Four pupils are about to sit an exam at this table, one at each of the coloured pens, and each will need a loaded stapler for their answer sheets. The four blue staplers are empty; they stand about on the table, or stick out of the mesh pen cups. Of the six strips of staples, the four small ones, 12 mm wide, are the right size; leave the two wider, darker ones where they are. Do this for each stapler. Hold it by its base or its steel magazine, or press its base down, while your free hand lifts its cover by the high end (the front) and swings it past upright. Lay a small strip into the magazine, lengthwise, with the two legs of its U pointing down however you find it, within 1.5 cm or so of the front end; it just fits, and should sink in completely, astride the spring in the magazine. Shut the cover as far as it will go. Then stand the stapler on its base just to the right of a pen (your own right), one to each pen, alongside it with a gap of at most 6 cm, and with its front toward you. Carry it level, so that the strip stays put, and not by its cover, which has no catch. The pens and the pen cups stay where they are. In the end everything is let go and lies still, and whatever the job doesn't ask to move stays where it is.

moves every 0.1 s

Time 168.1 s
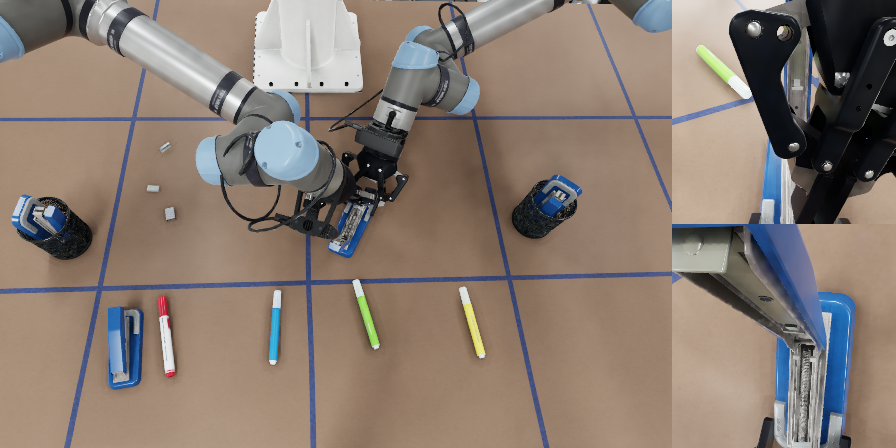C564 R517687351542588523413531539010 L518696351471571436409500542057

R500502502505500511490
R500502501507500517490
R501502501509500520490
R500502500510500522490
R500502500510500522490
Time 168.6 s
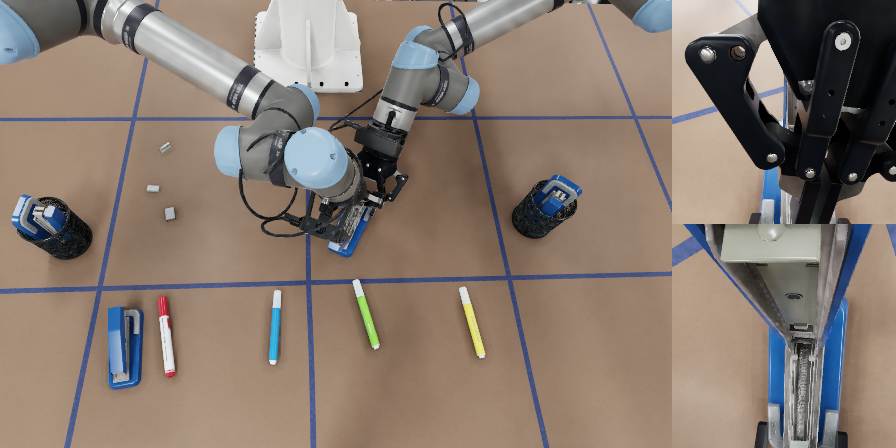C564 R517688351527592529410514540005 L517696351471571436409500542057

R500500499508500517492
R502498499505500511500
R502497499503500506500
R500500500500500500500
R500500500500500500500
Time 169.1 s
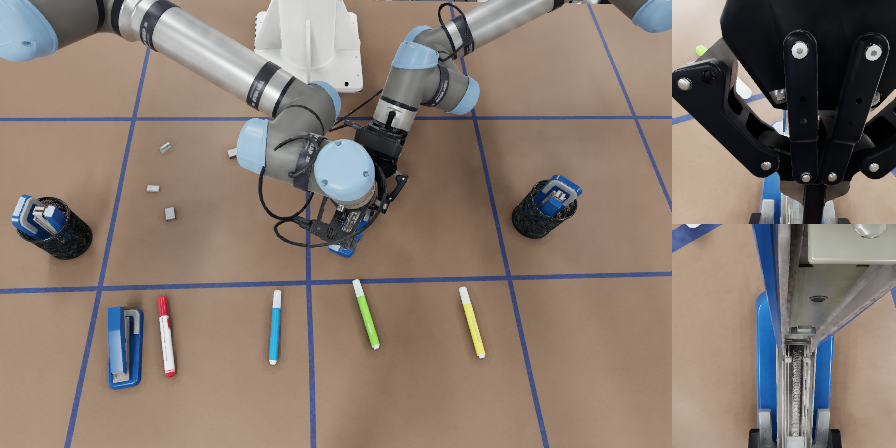C564 R517688351517592534409501541000 L517696351471571436409500542057

hold
hold
hold
hold
R500498500500500501524
R500497499500500501524
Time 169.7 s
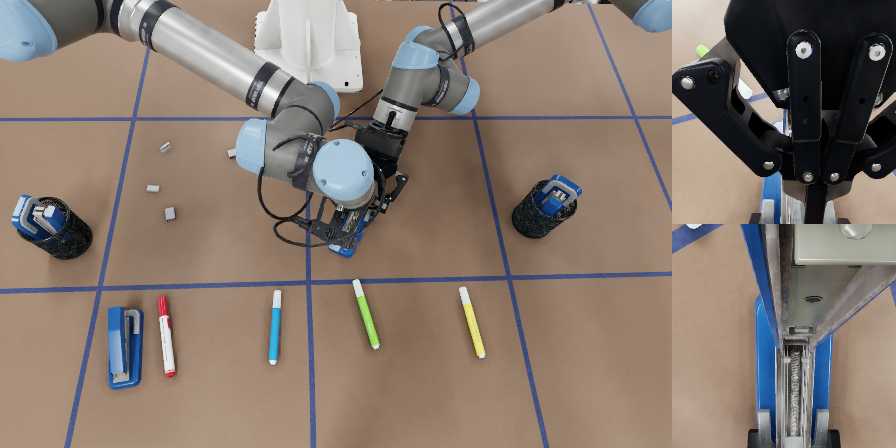C564 R516688351517592534409501541000 L518696351471571436409500541057

R500497499500500501524
R501497499500500501524
R501497499500500501510
R502497499
R502497499
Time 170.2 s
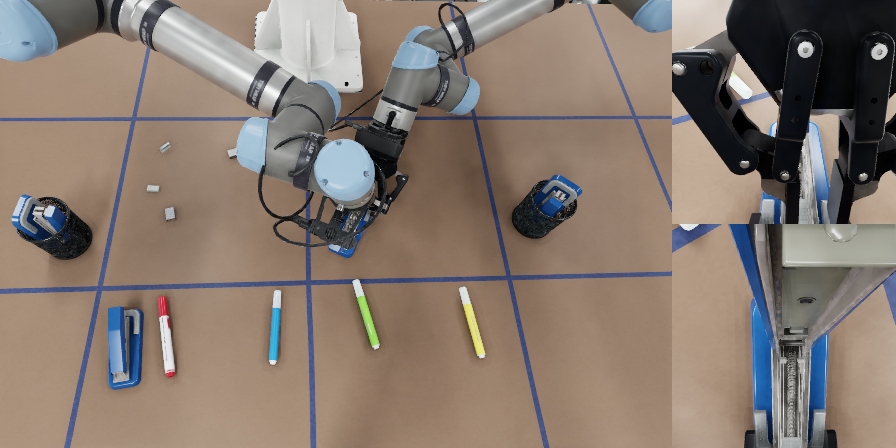C564 R516688352516593534409500541024 L518696351471571436409500541057

R502498499
R502498499
hold
hold
hold
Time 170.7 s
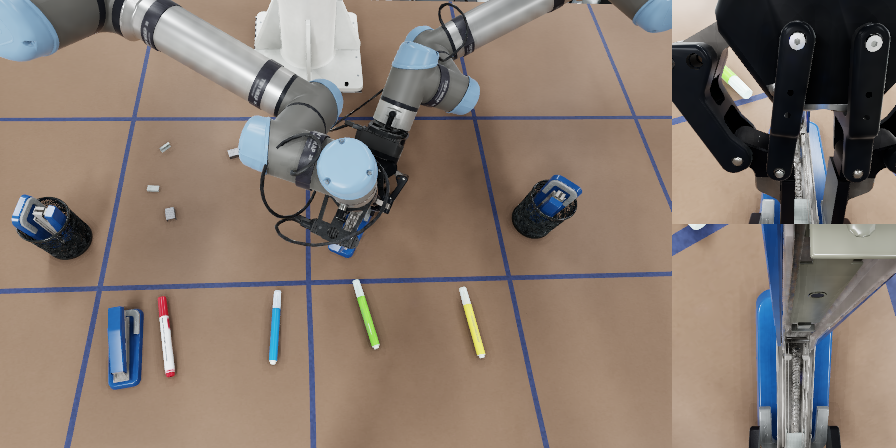C564 R517687351515593534409500541023 L518696351471571436409500541057

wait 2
R499496500
R499491500
R498476496499500500480
R497461492498500501480
R491444478493500503480
R487430466489500505490
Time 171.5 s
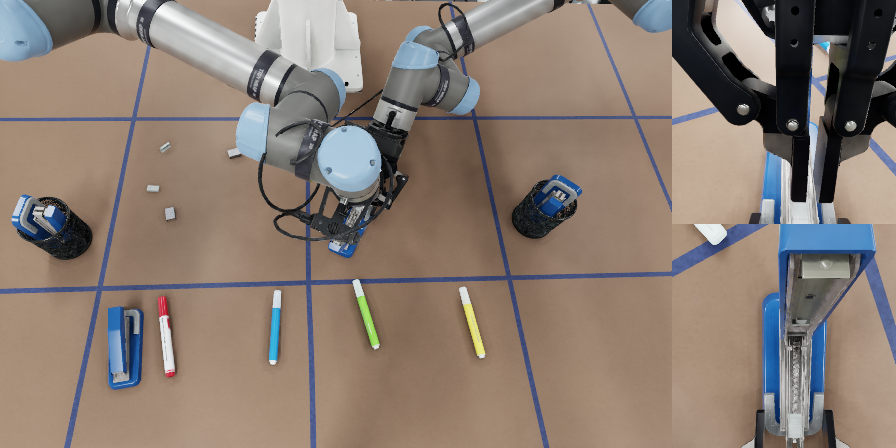C564 R516678349515594532409500541006 L518696351471571436409500541057

R478432447483500508494
R470438431478500510500
R463457416474500511500
R458473405471500512500
R458495406474500511496
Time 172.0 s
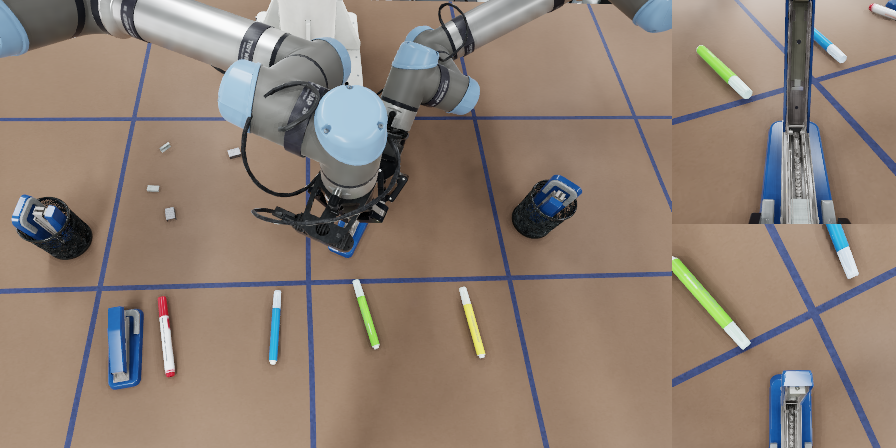C564 R507663328505599510409500541004 L518696351471571436409500541057

R460511410477500510514
R468528427483500508500
R475541443488500505500
R485545465493500503500
R492545481496500502491
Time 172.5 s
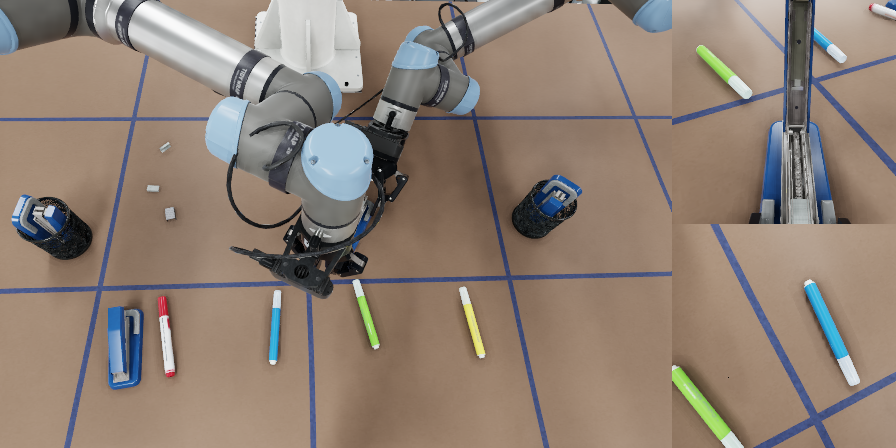C564 R498671307497600493409500541018 L518696351471571436409500541057

R500529501498500501486
R508513517500500500486
R515493533502499499486
R520477545503499498500
R522472553506500497500
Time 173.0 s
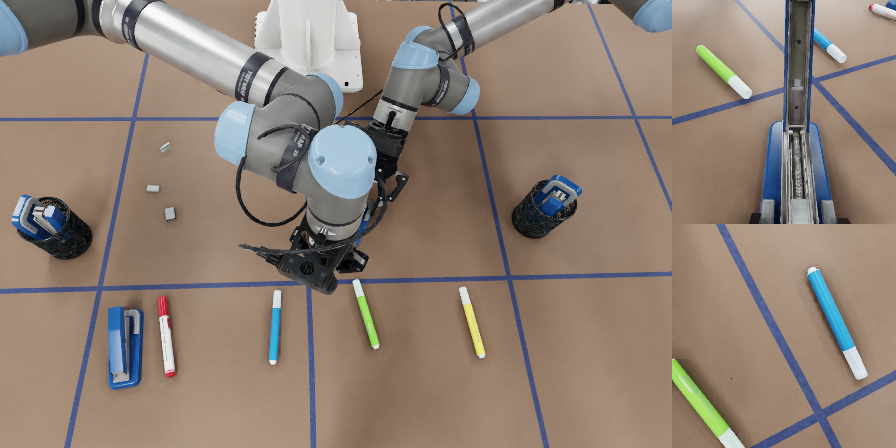C564 R500673311497600493409500541003 L518696351471571436409500542057

R524471558508500496500
R525478561510500496500
R525485562512500495496
R525497563513500495514
R526506563513500495500
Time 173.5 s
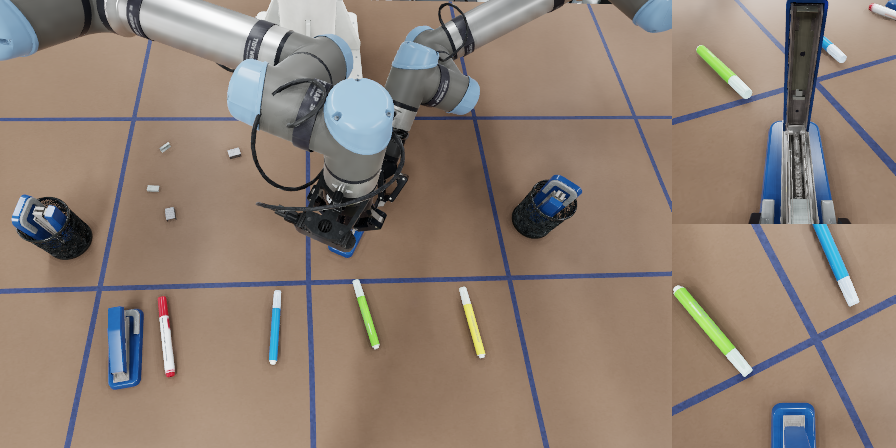C564 R508667328502600503409500541002 L518696351471571436409500542057

R525518561513500494500
R524527559513500494500
R522534552513500494491
R519540546513500495486
R514538536511500496486
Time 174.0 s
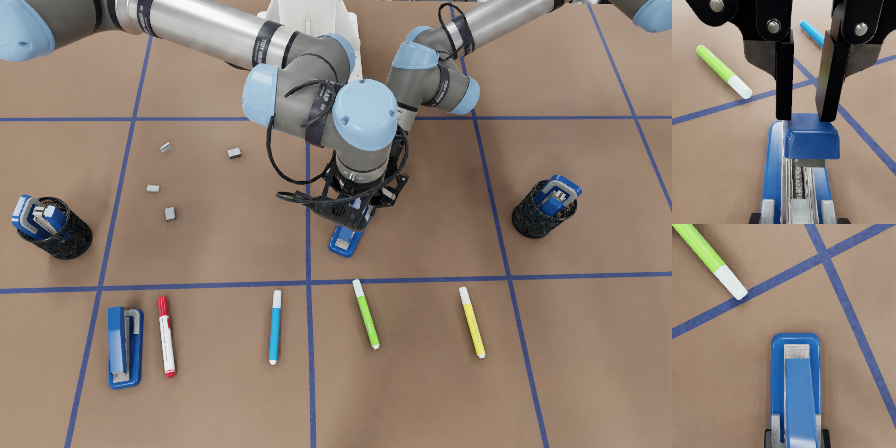C564 R515674344508598516409501541012 L518696351471571436409500542057

R510534529509500497486
R507526520507500497500
R504518515505499498500
R503512510503499499500
R501507507
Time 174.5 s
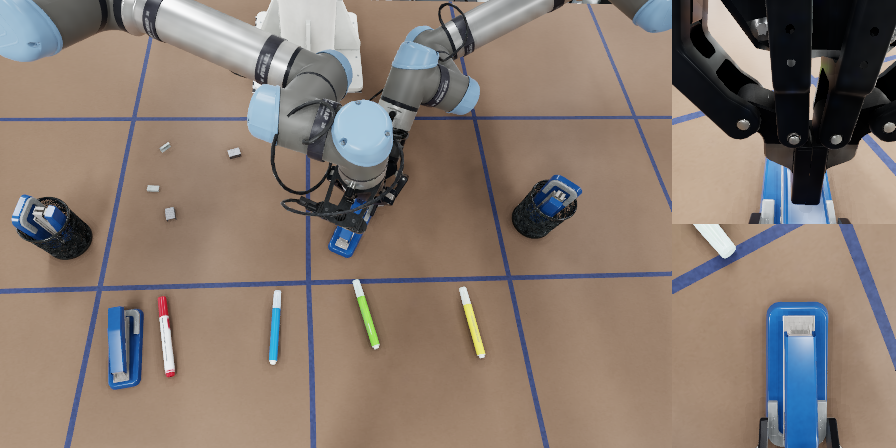C564 R517681349510597522409500541003 L518696351471571436409500542057

R501505505
R501503504
R501502503
R501501503
R501500502
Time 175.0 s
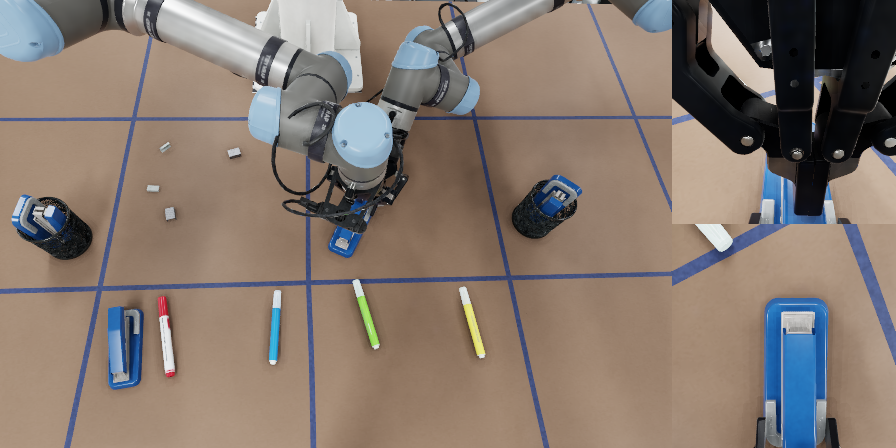C564 R517682350510597523409500541003 L518696351471571436409500542057

hold
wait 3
R499494499 L501496500
R499489499 L501493500
R488482498502496499540 L508487492500497500490
R477476496503492499540 L515482484500494500490
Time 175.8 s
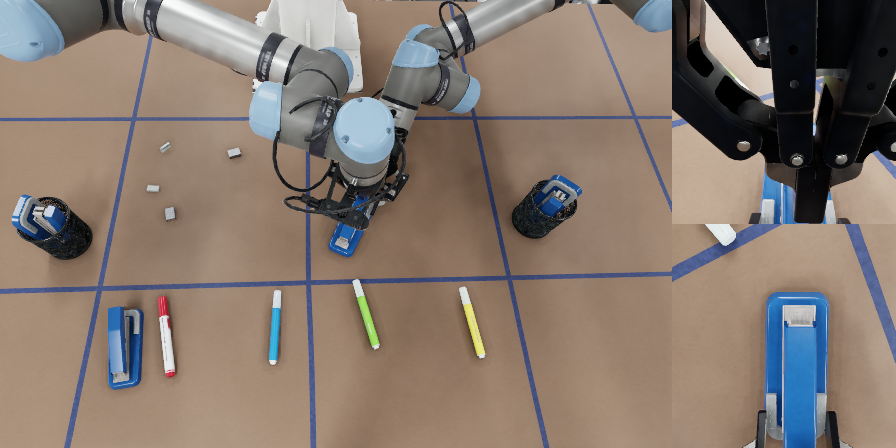C564 R517680351510597524408500539004 L518694350472571436409501541057

R451475491507482498540 L531482466500487500490
R429475488509473498540 L544483451500481500490
R409479486512465498540 L557487435500475500490
R396482484514459498540 L567491424500470500490
R386485483516455499538 L571494417500469500490
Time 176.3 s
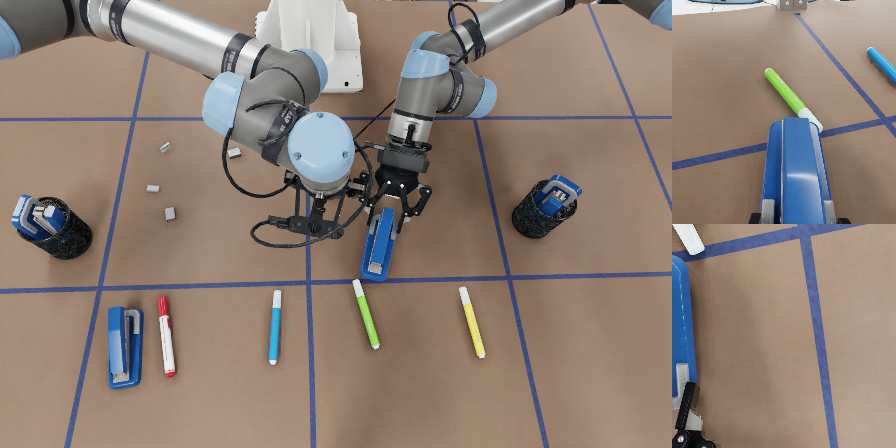C564 R496673348503594535401499511049 L531690335485571431402501522057

R380486482517453501538 L573497414500468500490
R377487482518452502527 L564500414500472500490
R375487482518451504512 L555502415500477500490
R375486482518452506500 L540507426500484500490
R375486482517452508500 L527512436500490501490
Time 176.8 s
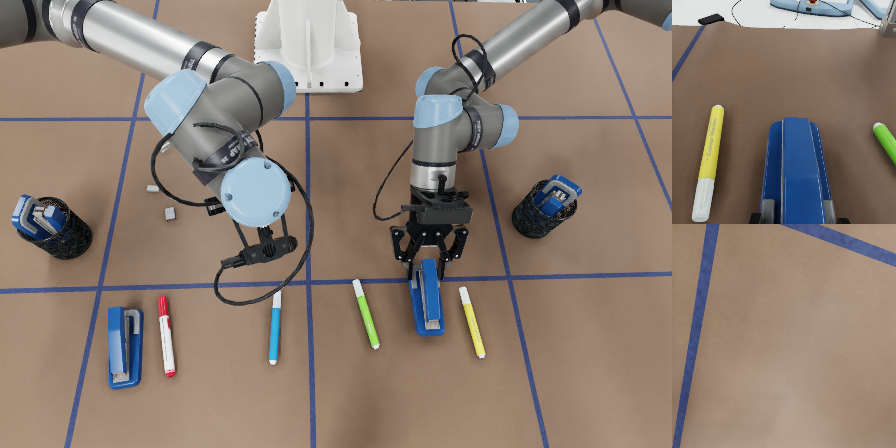C564 R460670343479586547408499461082 L549690310504571430400501495057

R375486481516452510500 L517514455500494501490
R374486481515451511500 L509515470
R374486480514452513500 L505513483
R375486480513452514500 L503510491
R375486479511452516500 L501506495
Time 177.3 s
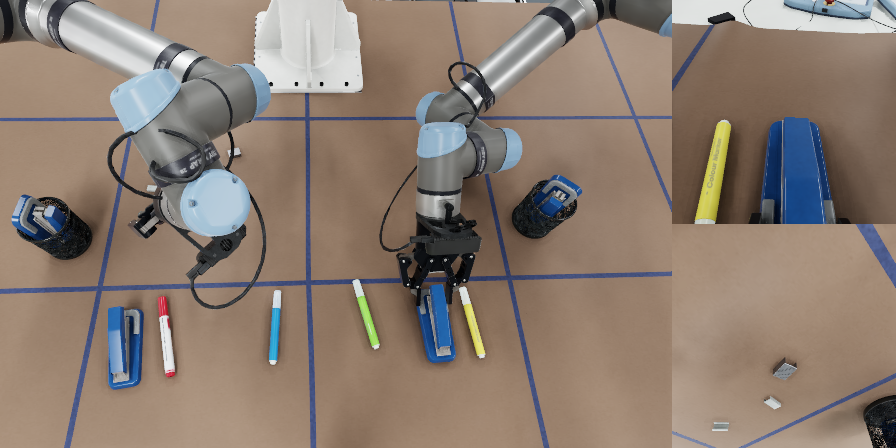C564 R423666338447575539439499420082 L552694301506571430400500491057

R375486478510451517500 L501503497
R384487480507455516500 L500501498
R394488482506458515500
R416490486504467512500
R436492489503474510500
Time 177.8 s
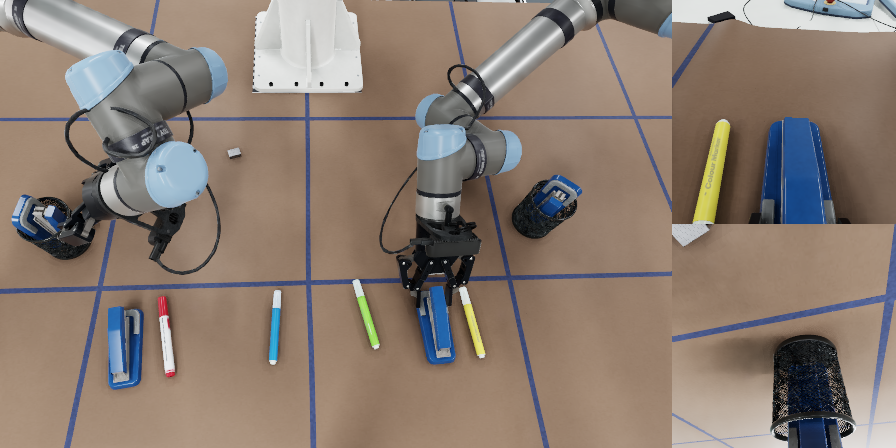C564 R390662332423563515481499402082 L552695301506571430400500491057

R458495493502483506500
R475497496501490504500
R486499498501495502500
R492500499
R496500499
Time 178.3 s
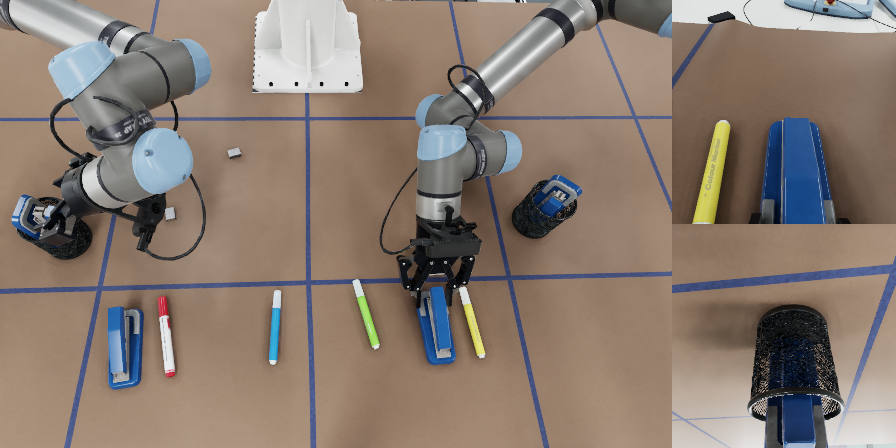C564 R383661331420559507492500400082 L552695300506571430400500491057

R497500500
R498500500
hold
hold
hold
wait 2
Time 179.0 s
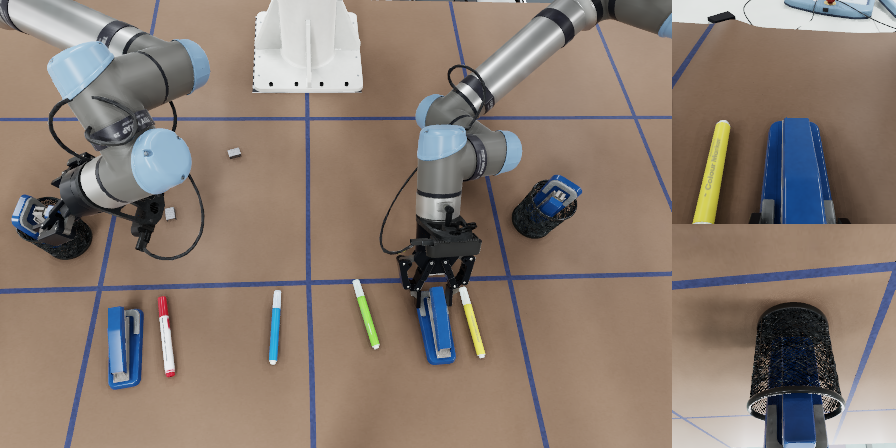C564 R382661331420559506492500400082 L552695300506571430400500491057

R496503500 L500500500500500499517
R493506501 L500500501500500499517
R483513502499500501500 L500500501500500500517
R475519502 L500499501500500500517
R471521503 L499494507500501500517
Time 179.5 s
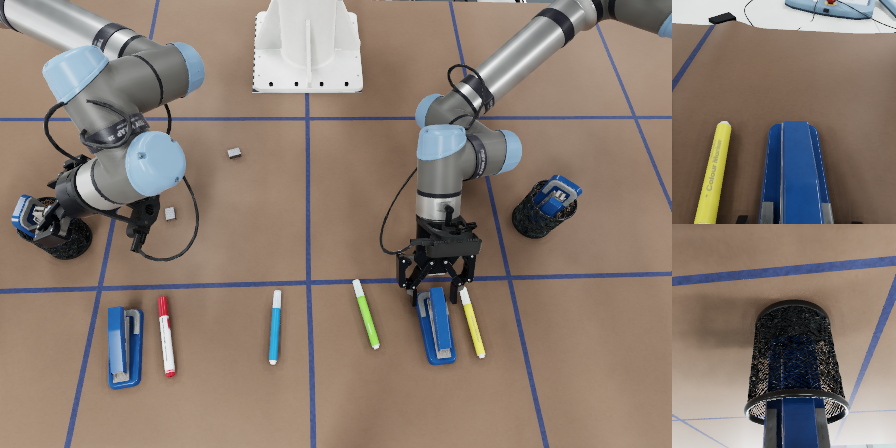C564 R378664331419559506492500400082 L552695300507571430400500491074

R470522503 L499489512
R476518503 L500480524500502500500
R482514502 L501472533500503500500
R489510501500499500460 L508468546500511500506
R494506501500499500460 L516467556500518500505
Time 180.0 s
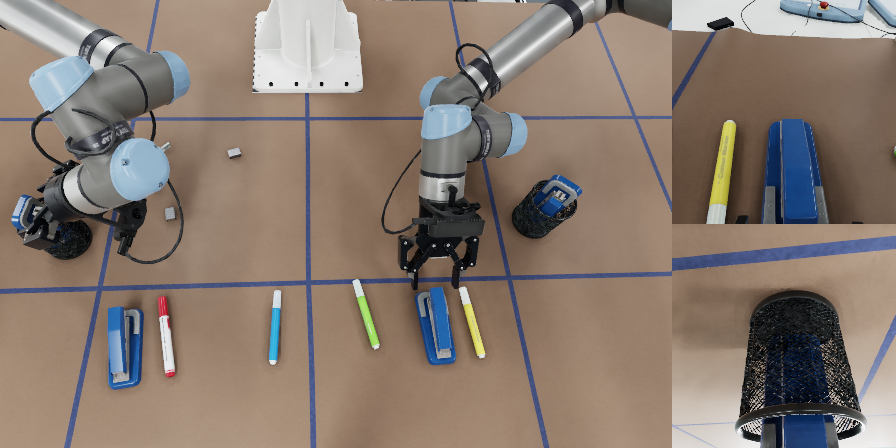C564 R372668332419559506492499400082 L552688308504571430400500495074

R497504501500499500460 L525472561500527500505
R498502501 L531476563500533500505
R500501501500500500460 L529483553500530500500
R500501501500500500460 L525488543500526500500
R500501501501500500460 L517493529500518500500
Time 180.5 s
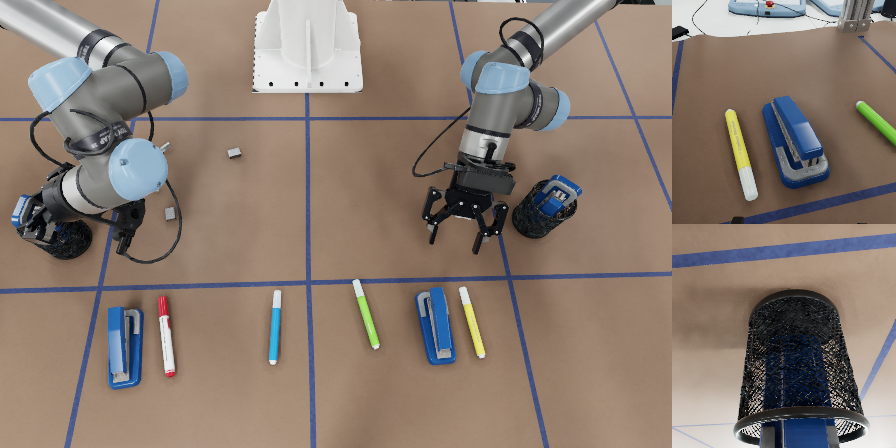C564 R371669332419559505493499400057 L560682324484571432403500523080

R500501501501500500460 L510496517500511500500
L506498509500506500500
L504499504
L503499501
L502500500
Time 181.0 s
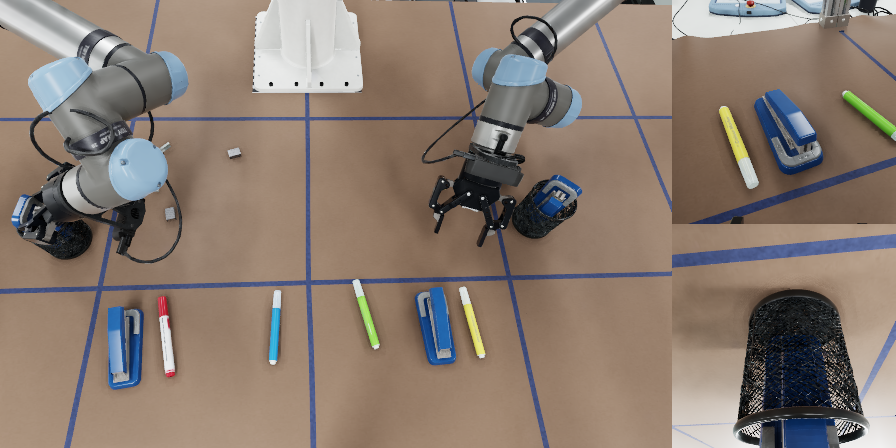C564 R371669332419559505493500400057 L562681327479571433405500530080

hold
hold
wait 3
R500496500
R500491501
R500473501
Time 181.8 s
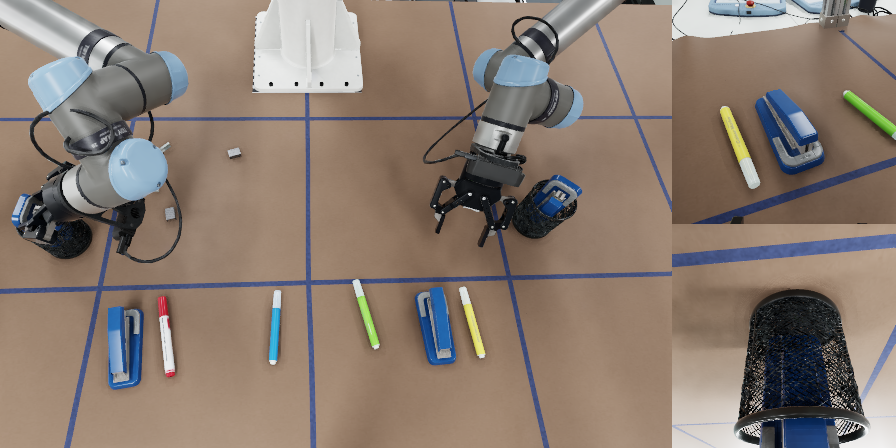C564 R371668332419559506493500400057 L562681327479571433405500531080

R500457500
R500438499
R500425499
R511423500499504497490
R521426501498507494490
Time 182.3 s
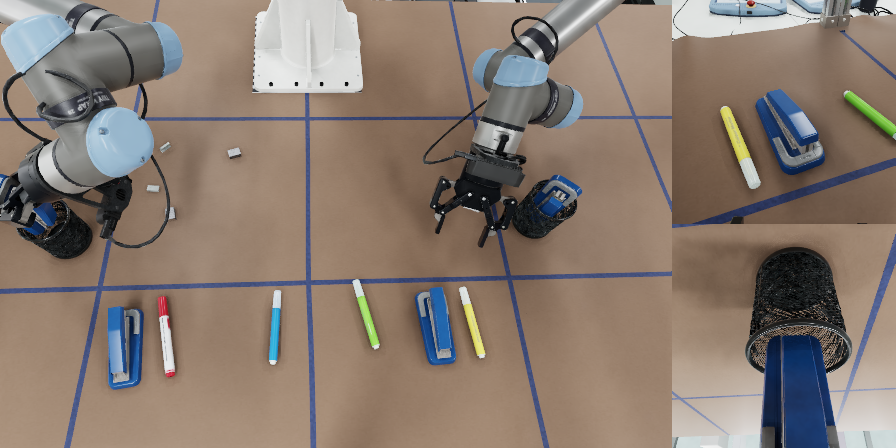C564 R372651332419559507492500400057 L562681327479571433405500530080

R544442503497515488490
R563457505496522482490
R584473507493530477490
R598484508491535474490
R609491508489538472490
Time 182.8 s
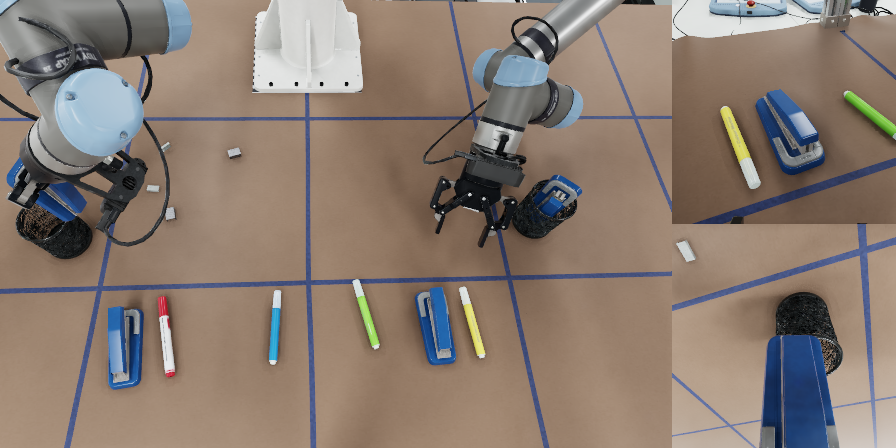C564 R391640334435574520469498405057 L562681327479571433405500530080

R615495508486540471490
R618497507484541471490
R619497507482541472490
R620497507479542474490
R621496507477542475490
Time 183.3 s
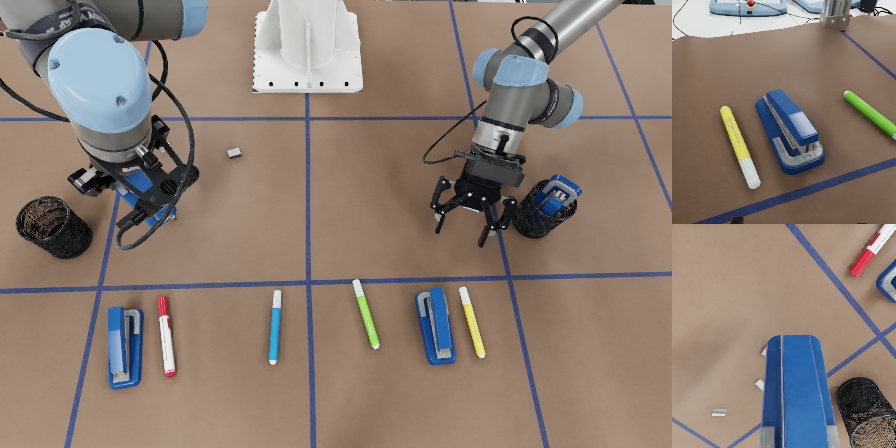C564 R426640336470592525432497427057 L562681327479571433405500530080

R621497508475541478490
R620497509474541479490
R615505508472541482490
R610513508471541484490
R601533506469542487490
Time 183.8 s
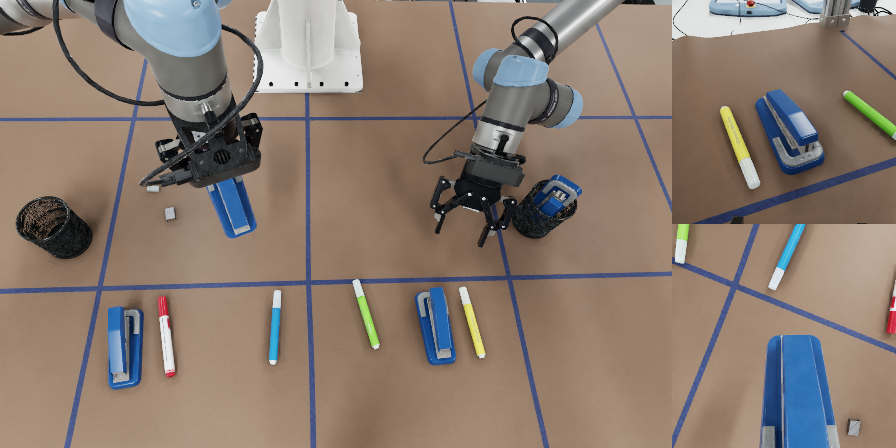C564 R461641338495600503407497463057 L562681327479571433405500530080

R593550505467543489490
R584566504466542492490
R576578503466542495490
R571585503466541498490
R567588503467541501490
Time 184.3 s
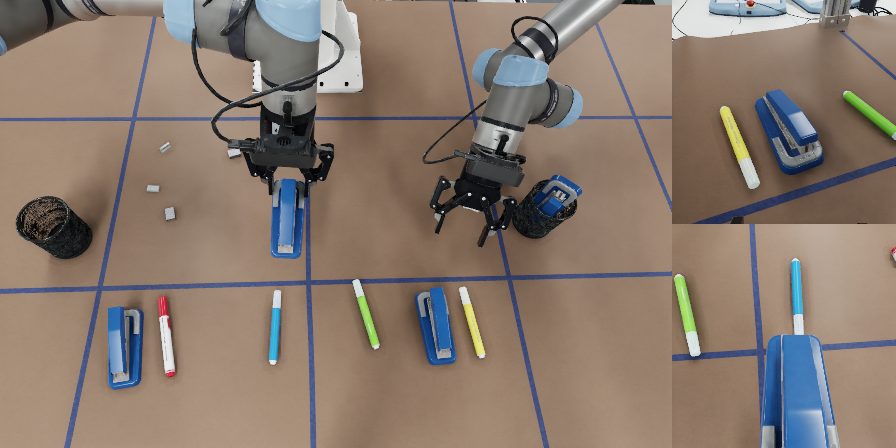C564 R485662339495595470400497508057 L562681327479571433405500530080

R562588504469539503490
R558587504470537505490
R547578504476529505490
R537568503481522505490
R524552503488514503490
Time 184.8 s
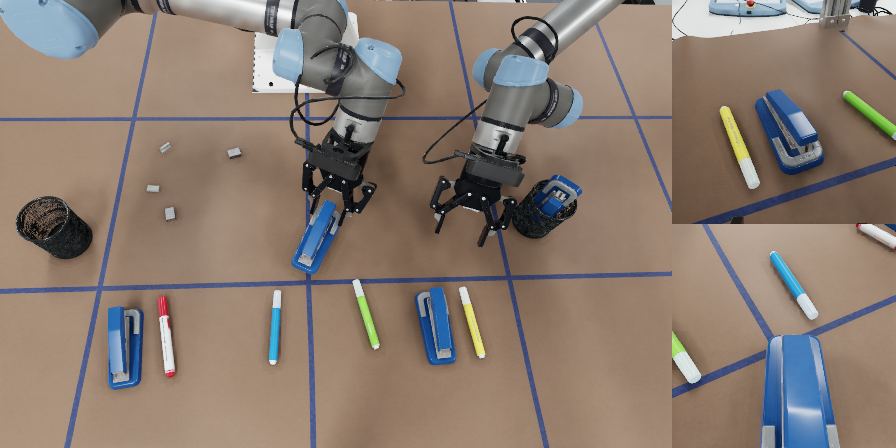C564 R501687339476583450409499542057 L562681327479571433405500531080

R515539501493508502490
R508525501496505501490
R505515500498502501490
R503508500
R502503499
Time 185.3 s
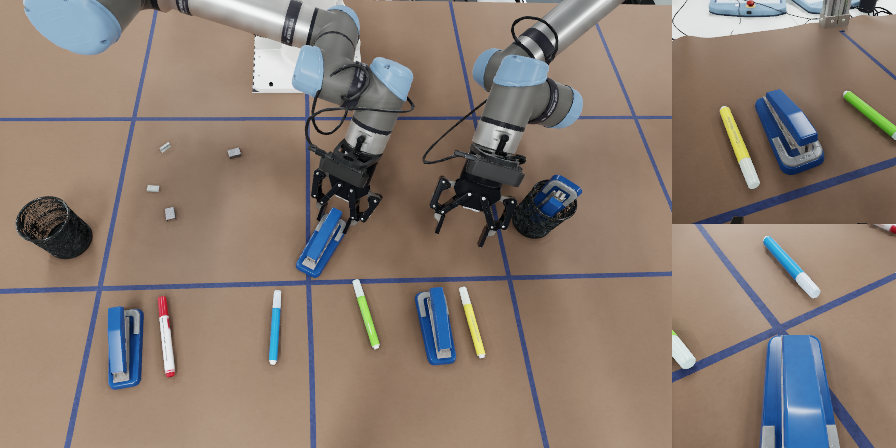C564 R503695340472581448412500547057 L562681327479571433405500531080

R502501499
hold
hold
hold
hold
hold
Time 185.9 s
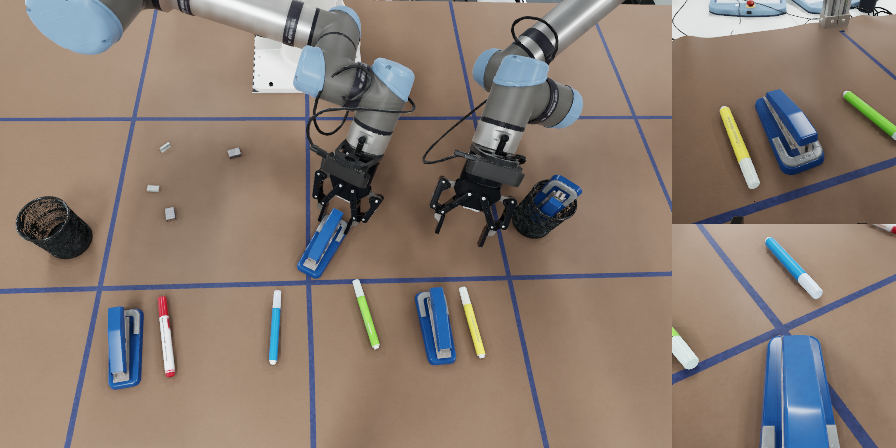C564 R503695339472580447412500547057 L562681327479571433405500531080

R500500501500500500519
R500500501500500500519
R500500501500500500519
R500500501500500500519
R502493505500500500516
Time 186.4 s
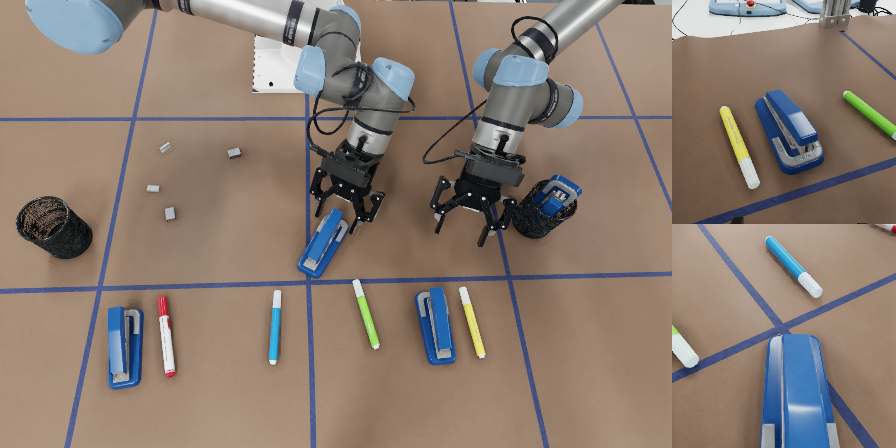C564 R504695340472580447412500547075 L562681327479571433405500531080

R504485509
R508473515503500498500 L493501503
R510463520507500496500 L487503506500501500500
R508460516519500490470 L467508515500503500500
R505460510531500484470 L449512523500505501500
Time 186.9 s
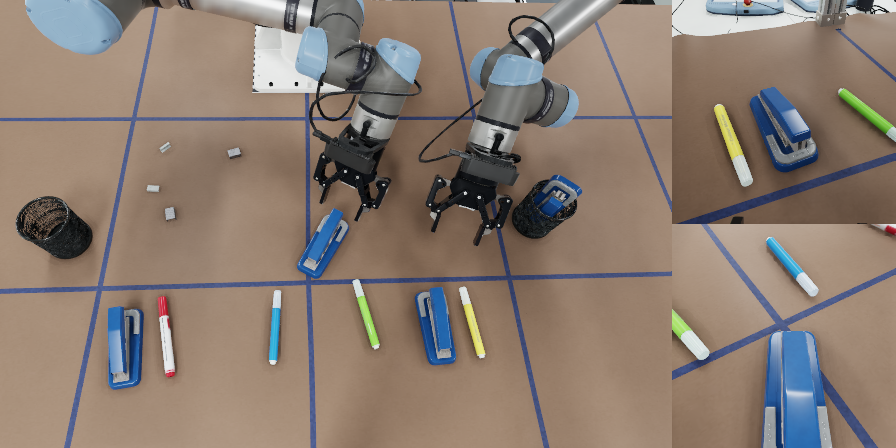C564 R506688344475585453412500547076 L559682329478571433405500531080

R498463497545500476470 L429517532499507501500
R494467488557500470490 L414521539499508500500
R493470484560499467483 L405525544500509500500
R493471481560499467500 L399526547500510500500
R493475483550499472500 L403525545500510500500
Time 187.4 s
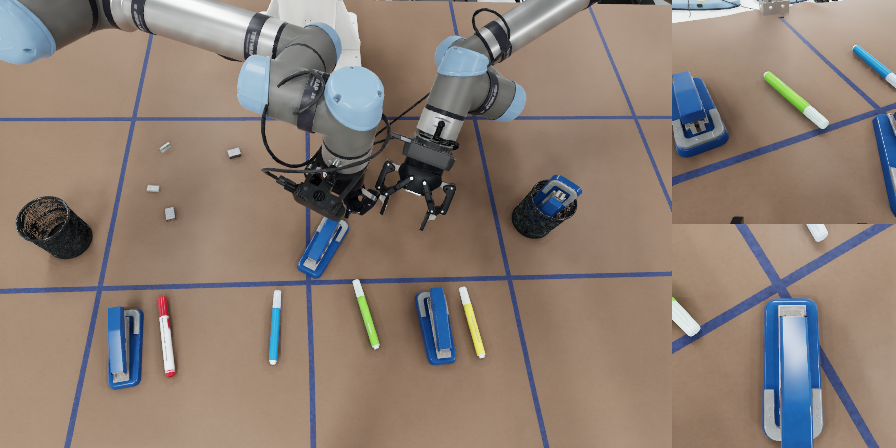C564 R505680342502600505412499547045 L534688340472571435408500539080

R493478485539500477500 L408523543500509500500
R495483488526500485500 L426519534500507500500
R498487491515500490500 L443514526500506500500
R499491494508500495500 L463509517500504500500
R500494496503500497500 L478506510
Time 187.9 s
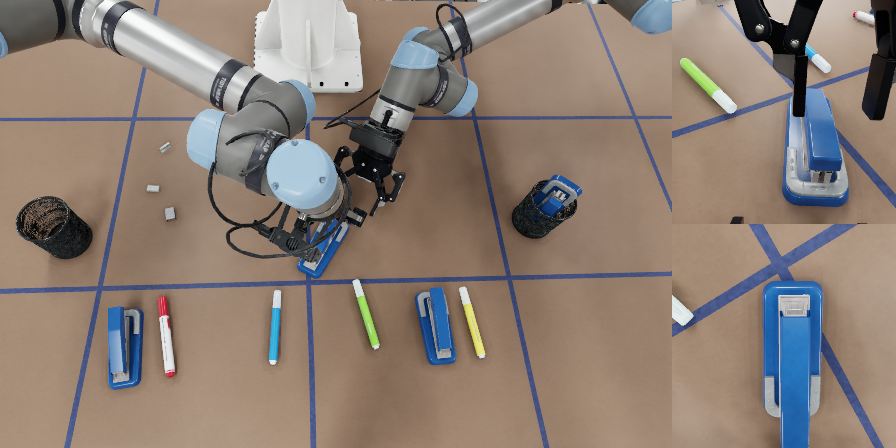C564 R503676340517593532412500547045 L514693350468571437411500546080

R500496497 L488503506
R501497497 L494502503
R500498497 L497501501
R500499498 L498501501
hold
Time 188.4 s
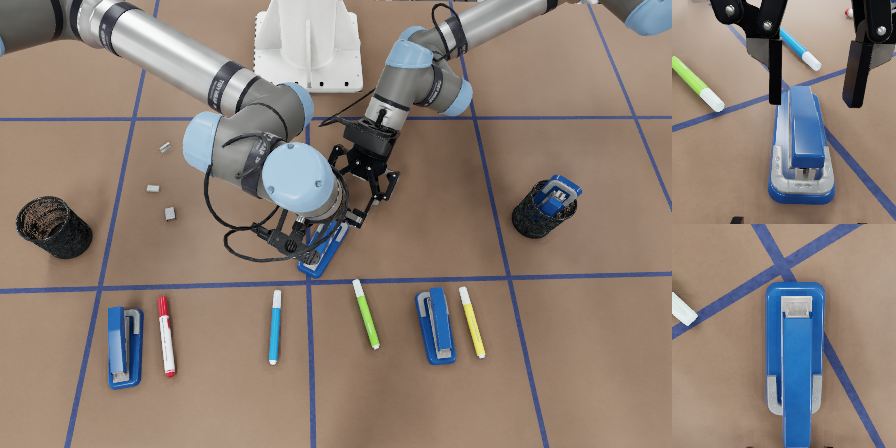C564 R503675339518593533412501547045 L511694351467571438412500547080

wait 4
L497500496
L494500492
L488501482501499499500
L482502472
L481504466
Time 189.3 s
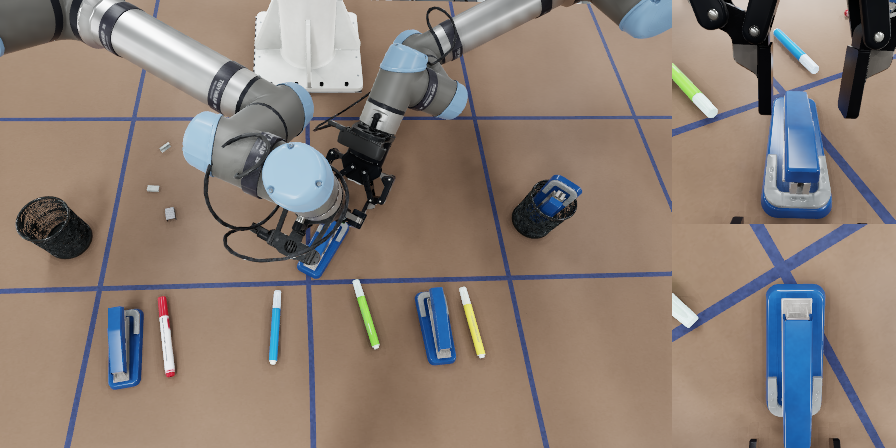C564 R503675339518593532412501547045 L508694348467571438411500547080

L480505463
L485504469
L489503476
L493502484500500500460
L496501491500500500460
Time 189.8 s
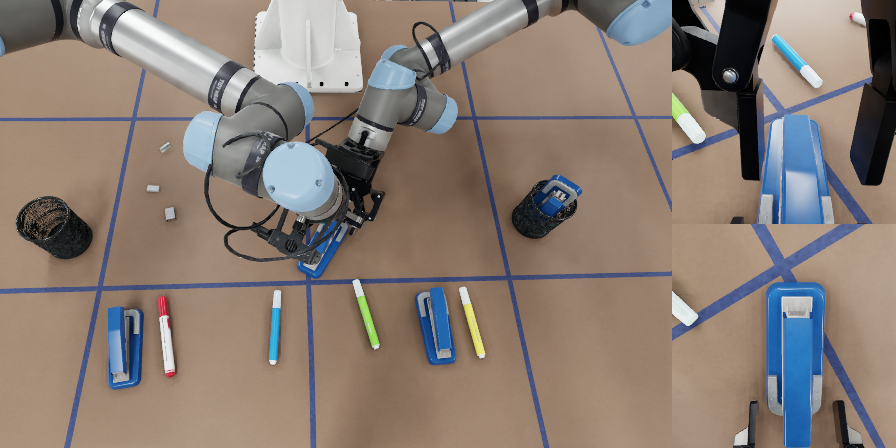C564 R503675339518593532412501547045 L504696340468572438411500546080

L498500495500500500460
L500500497
L500500498500500500460
L501500498500500500460
L501500498500500500460
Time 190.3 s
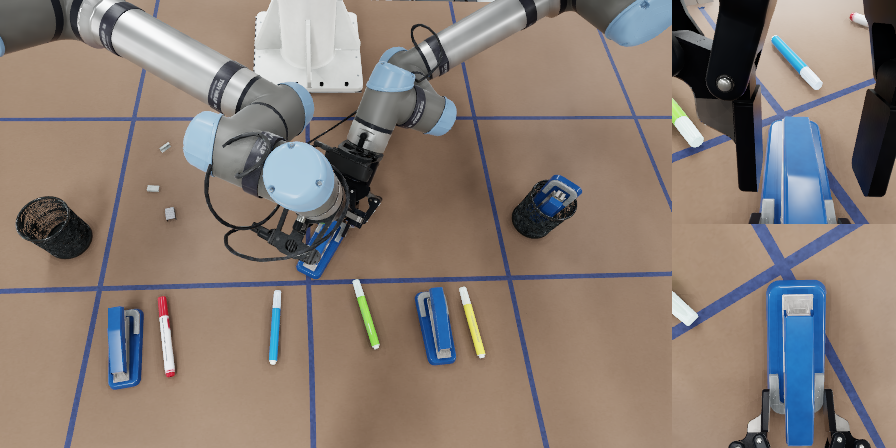C564 R503675339518593532412501547045 L503696339468572438411500546057

L501500499500500500460
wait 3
R499507499498500502492
R499514499495499503492
R499527500492499505492
R499537500490498506490
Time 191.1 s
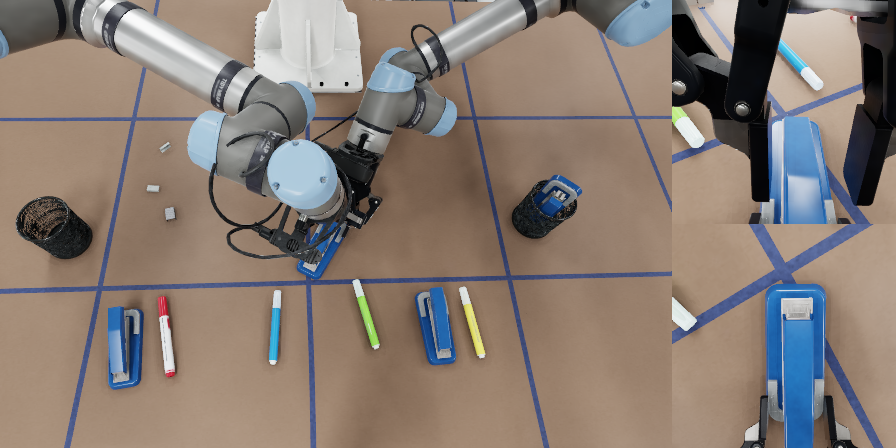C564 R503678339516594529411501546038 L503696339468572438411500546057

R499534500491499505500
R499529500493499504500
R500519500496500502500
R500512500
R500507500499500501464
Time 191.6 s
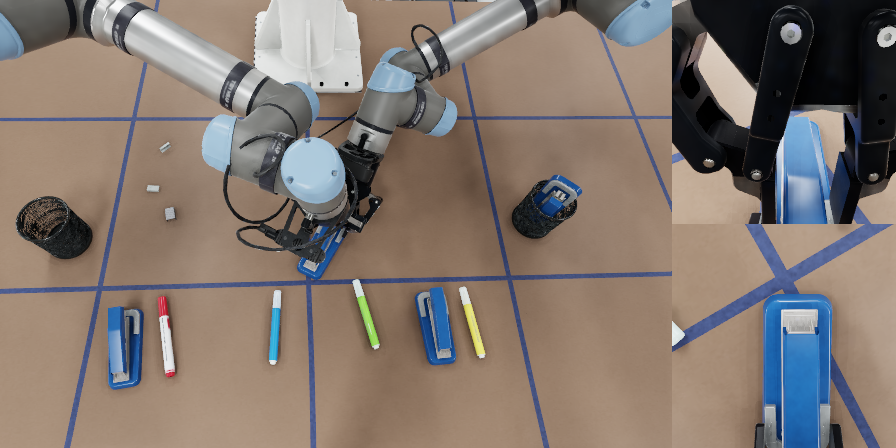C564 R503686339512597523411501546036 L503696339468572438411500546057

R500504500500500501464
R500502500500500500464
hold
R499495499501500500475
R498489498502500499475
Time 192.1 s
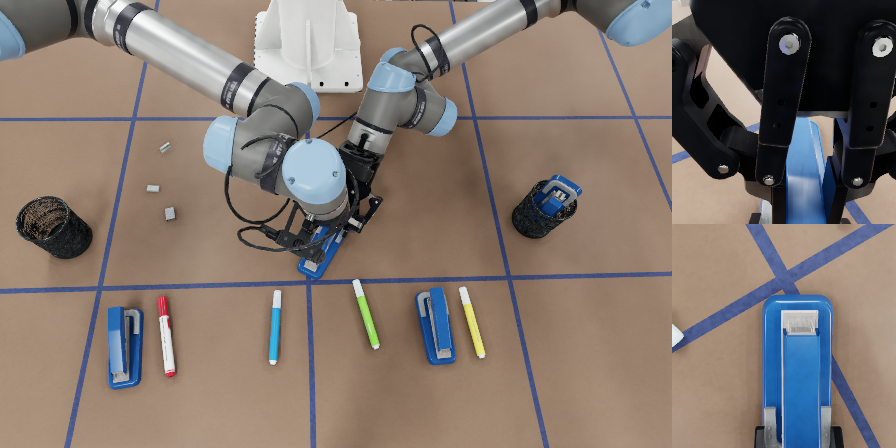C564 R503686339512597523411500546025 L503696339468572438411500546057

R496479494503500499475
R494470490504500498490
R491466483505500497490
R488463477505500497490
R486465472506500497490
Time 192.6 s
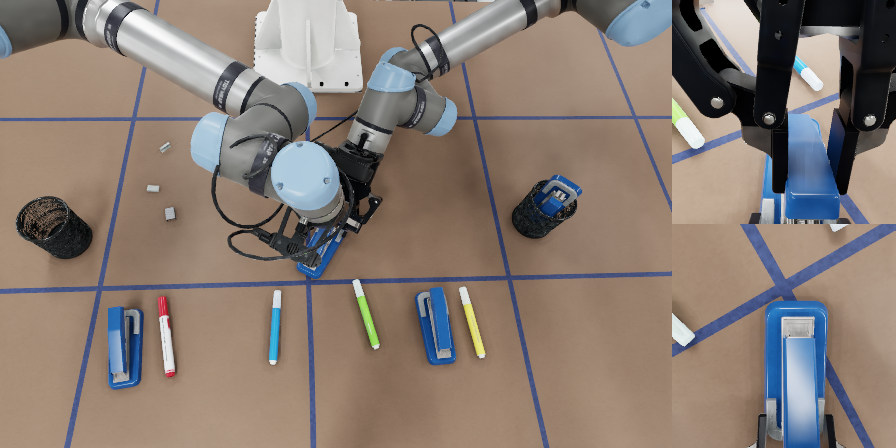C564 R502679336514595528411500545025 L503696339468571438411500546057

R483467467506500497490
R482472464505500497490
R480477462505500498490
R480483460503501498490
R479488460
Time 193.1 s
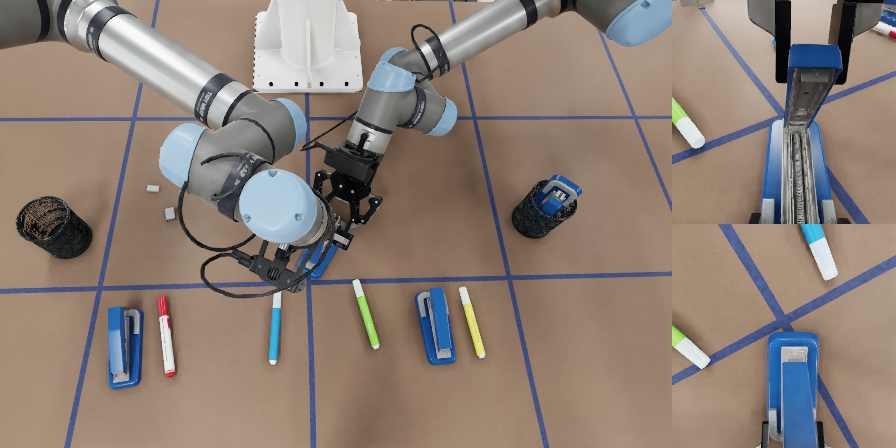C564 R497671326517593533411500545025 L503696339468572438411500546057

R480493460
R480496461
R481501463
R481504464
R482507466
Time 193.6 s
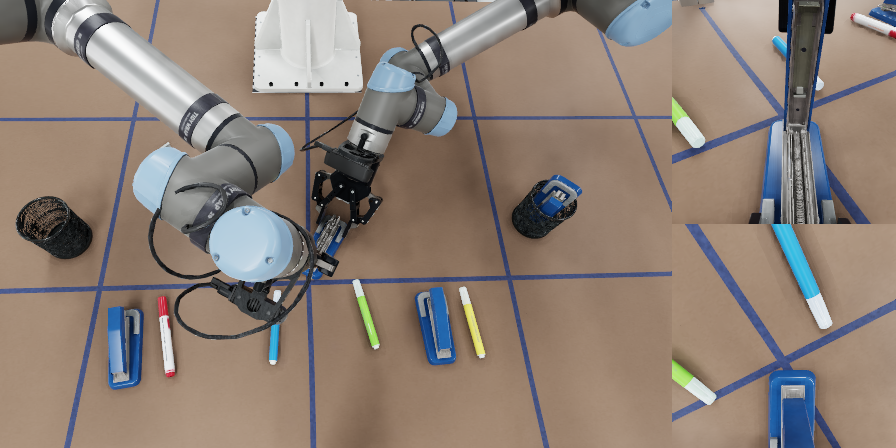C564 R491671316517593533411500546025 L503696339468572438411500546057

R483510467
R485511471
R487512475
R490509482500500500525
R493506488500500500525
